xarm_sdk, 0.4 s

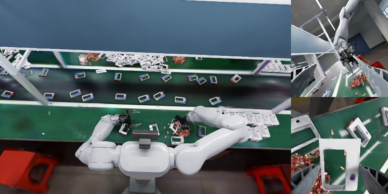R 316 -238 89, -4 56 -83, 48 74 47, 63. L 327 36 190, 0 -96 30, -87 -15 -47, 82. Camera -147 10 1258, 52 -1 -85, 3 -100 3
right.set_servo_cartesian([316.1, -238.3, 88.6, 150.3, -17.2, 156.4])
right.set_gripper_position(650)
left.set_servo_cartesian([327.3, 36.2, 189.6, -58.1, -56.0, 152.9])
left.set_gripper_position(844)

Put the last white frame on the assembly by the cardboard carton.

right.set_servo_cartesian([316.9, -370.5, 68.3, 165.9, -5.1, 162.7])
right.set_gripper_position(533)
left.set_servo_cartesian([327.3, 36.2, 189.7, -57.9, -56.1, 152.8])
left.set_gripper_position(850)
